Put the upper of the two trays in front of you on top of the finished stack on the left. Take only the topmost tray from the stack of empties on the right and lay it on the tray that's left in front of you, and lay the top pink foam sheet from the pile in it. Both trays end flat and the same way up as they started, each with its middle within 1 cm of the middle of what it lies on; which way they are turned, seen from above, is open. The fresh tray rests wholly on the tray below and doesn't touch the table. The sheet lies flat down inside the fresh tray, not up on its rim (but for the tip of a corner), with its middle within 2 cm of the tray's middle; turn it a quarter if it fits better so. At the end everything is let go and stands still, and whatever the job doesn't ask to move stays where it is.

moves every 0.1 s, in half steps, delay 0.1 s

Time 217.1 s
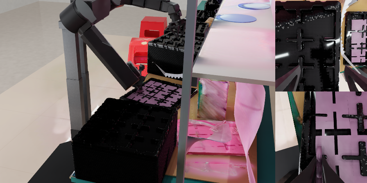C525 R505720728530584546585498447020e494654635 L569654788526595481446498416079e486588826

hold
hold
hold
hold
R499502496
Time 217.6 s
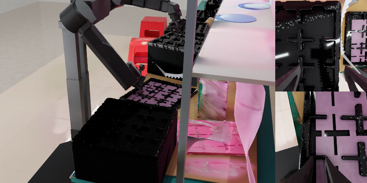C525 R505719729530583546585499447021e494654635 L569654788526595481446498416079e486588826

R499502496
R501484496
R501464498
R496438493501502498511
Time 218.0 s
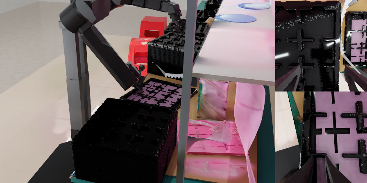C525 R503718728528585545584500446021e494654634 L569654788526595481446498416079e486588826

R492424486501504498511
R482412465503508495533
R469408453503512495528
R448412446502510501540e495494458
